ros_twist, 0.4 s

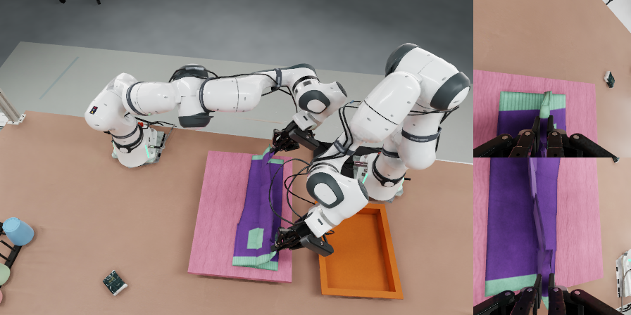R -4 78 178, 25 -57 -78, 4 -80 60, 11. L 394 123 175, 32 -63 -70, 4 -73 68, 12. Camera 854 64 1334, -57 -9 -82, -16 99 0

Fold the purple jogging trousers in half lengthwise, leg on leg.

right_twist: {linear: {x: -0.002, y: 0.028, z: -0.049}, angular: {x: 0.11, y: 0.01, z: 0.01}}
right_gripper: {position: 0.000}
left_twist: {linear: {x: -0.003, y: 0.028, z: -0.051}, angular: {x: 0.01, y: 0.00, z: 0.00}}
left_gripper: {position: 0.000}
